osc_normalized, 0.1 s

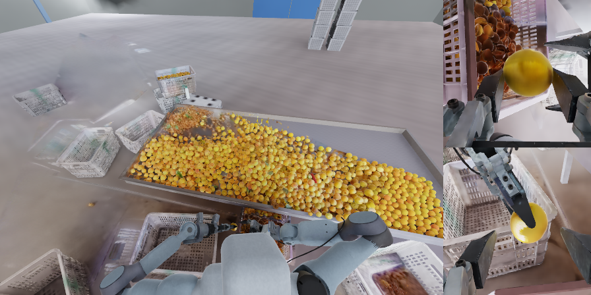R 328 -29 404, 31 85 -42, 94 -34 0, 65. L 339 0 392, 19 -85 -50, -19 -53 83, 44. Camera -50 67 1504, 70 -2 -72, -6 -100 -2

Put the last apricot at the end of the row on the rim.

[0.018, 0.039, -0.019, 0.000, 0.000, 0.000, -0.29, 0.000, 0.000, 0.000, 0.000, 0.000, 0.000, 0.33]
